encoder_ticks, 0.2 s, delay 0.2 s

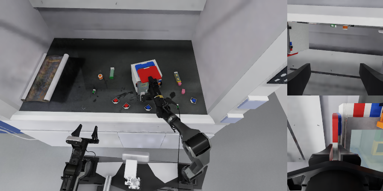R joints 33 101 -63 22 -34 -107, 473 -52 189, 94 34 -1, 0 0 -100, 9. L joints -4 0 3 -1 8 -3, 187 282 90, 99 -8 -8, 7 100 -7, 86. Camera -86 -37 940, 51 2 -86, 6 -100 1
2425,3201,1327,2297,1663,826,9,2007,2045,2078,2037,2136,2012,86

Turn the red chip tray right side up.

2426,3187,1310,2315,1680,806,0,2007,2045,2078,2037,2136,2012,86
